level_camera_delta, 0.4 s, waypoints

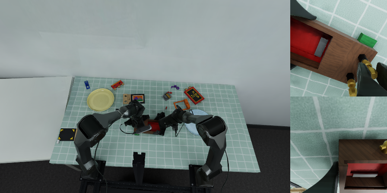R 95 1005 399, -50 87 4, -9 0 -100, 86. L -21 949 385, 0 100 -1, -94 0 -33, 19. Camera 1025, 2 85 53, 100 -3 0

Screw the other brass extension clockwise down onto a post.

R500500500500499500494 L502500502500498499509
